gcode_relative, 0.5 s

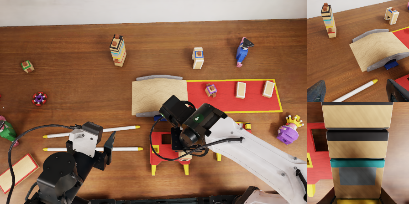R 190 -76 105, 1 0 -100, -3 -100 -1, 31. L 214 164 208, 83 -33 -44, -37 -93 -1, 65. Camera 66 30 793, 36 -1 -93, -3 -100 0

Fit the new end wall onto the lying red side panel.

T1 G91 G1 X-0.7 Y-0.6 Z-1.9 A0.0 B0.0 C0.0 S0.0
T2 G91 G1 X0.0 Y0.0 Z0.0 A0.0 B0.0 C0.0 S66.5
